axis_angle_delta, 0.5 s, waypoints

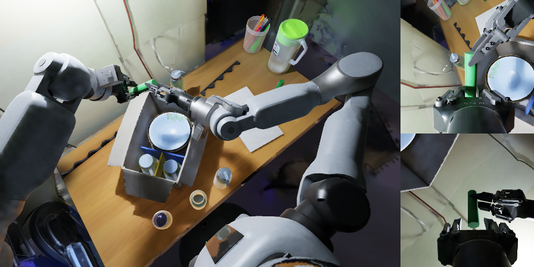R 574 -131 386, 95 27 -16, -8 70 71, 49. L 613 -88 355, 23 -51 -83, -83 34 -44, 25. Camera 147 11 963, 30 -25 -92, -63 -77 0

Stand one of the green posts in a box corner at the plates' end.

right position: 0.5 0.3 0.0; rotation: 0.42 0.29 0.86 0.3; gripper: 4.8
left position: 0.0 0.0 0.0; gripper: 0.0
